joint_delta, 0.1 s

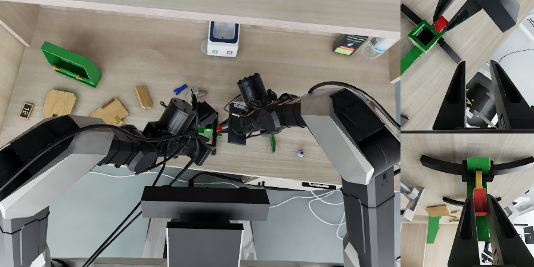R joints 30 129 -74 3 17 122, 349 -59 64, 3 52 -85, -100 4 -1, 12. L joints -46 119 -60 -15 -10 -2, 293 -22 131, 16 -63 -76, -71 -61 35, 22. Camera 152 -2 830, 23 0 -97, 2 -100 0

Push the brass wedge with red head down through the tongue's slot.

R497507503492504496488 L500500500500500500501
